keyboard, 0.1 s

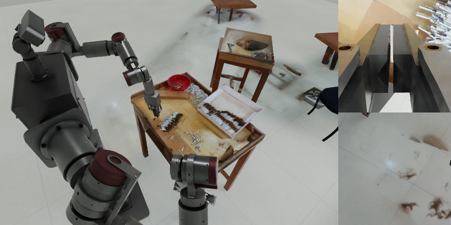R 110 767 263, 26 96 12, 89 -19 -41, 82. L -76 851 788, 11 98 14, 89 -3 -45, 2. Camera 917, 0 73 69, 100 0 0

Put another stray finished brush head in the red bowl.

L> d2 r19 w8 i1 e3 l2 x2
